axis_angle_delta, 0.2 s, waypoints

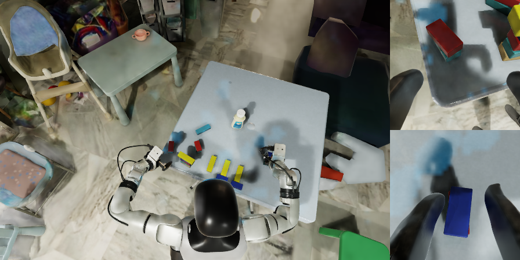R 324 -321 70, 70 -14 -70, -20 -98 0, 48. L 337 194 59, 55 -52 -65, -69 -73 0, 77. Camera -37 54 1019, 47 -1 -88, -3 -100 0

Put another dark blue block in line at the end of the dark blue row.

right position: 0.1 0.1 -1.7; rotation: 0.00 -0.07 -1.00 6.8; gripper: 4.8
left position: 0.0 0.0 0.0; rotation: -0.95 0.01 -0.31 0.1; gripper: 7.8
